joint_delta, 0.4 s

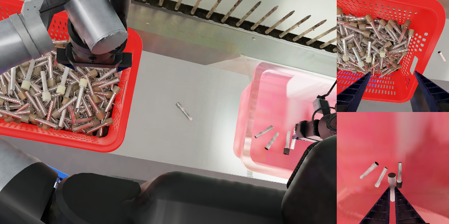R joints -32 -77 56 -96 -74 58 -59, 262 -400 94, 0 0 -100, -4 -100 0, 12. L joints -41 72 -38 -116 76 90 30, 307 276 237, 1 0 -100, 18 -98 0, 100. Camera 98 208 966, 18 -18 -97, 16 -96 21

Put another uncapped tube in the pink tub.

R527569504723435433298488 L500500500500500500500501
